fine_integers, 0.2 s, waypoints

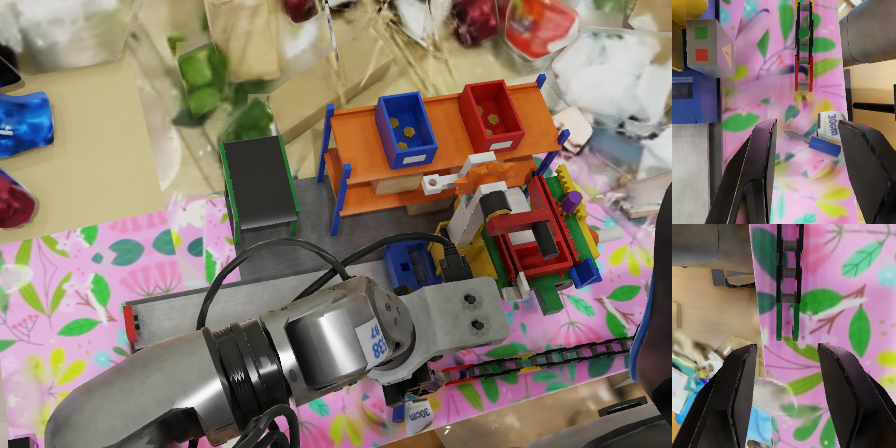R 141 -244 43, 3 26 -96, 100 -6 2, 34. L 166 3 77, -3 -50 -86, -100 9 -1, 35. Camera 20 194 715, 40 -21 -89, -28 -95 10
14095,-24356,4288,-21550,-20243,-3054,3418,16650,326,7688,18330,-20038,5062,3453

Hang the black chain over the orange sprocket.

14074,-24365,4281,-21553,-20236,-3036,3472,16432,332,7369,18333,-20060,4982,3554
